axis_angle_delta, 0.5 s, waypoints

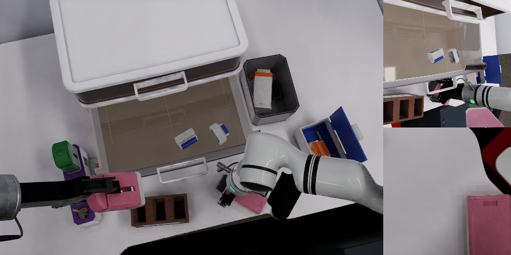R 265 -88 16, 3 5 -100, -74 68 1, 55. L 264 140 359, -1 -71 -70, -1 -70 71, 33. Camera 159 27 978, 27 -6 -96, -21 -98 0

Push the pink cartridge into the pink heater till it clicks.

right position: 0.1 -0.1 -0.1; rotation: -0.98 0.09 -0.18 0.4; gripper: 0.0
left position: 0.0 0.0 0.0; rotation: 0.80 -0.17 -0.58 0.1; gripper: 0.1
